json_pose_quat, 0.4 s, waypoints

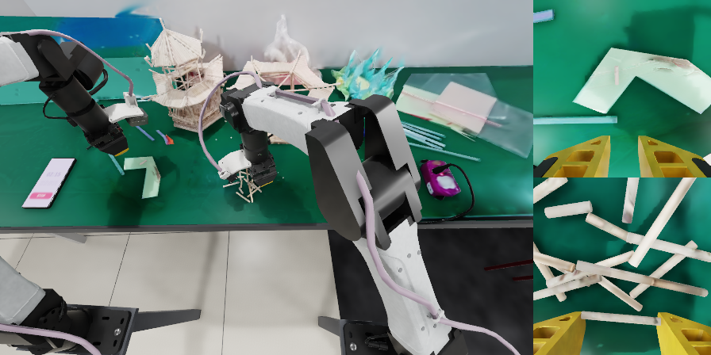R 372 -26 17, 1 0 -100, 88 48 1, 45. L 387 325 99, 0 1 -100, -72 -69 -1, 17. Camera 60 -78 528, 50 5 -86, 5 -100 -3
{"right": {"position": [0.372, -0.026, 0.017], "rotation": [0.003, 0.511, 0.860, 0.004], "gripper": 0.045}, "left": {"position": [0.387, 0.325, 0.099], "rotation": [0.004, -0.919, 0.394, 0.000], "gripper": 0.017}}

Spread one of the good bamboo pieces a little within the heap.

{"right": {"position": [0.385, -0.029, 0.016], "rotation": [0.004, 0.512, 0.859, 0.006], "gripper": 0.042}, "left": {"gripper": 0.018}}
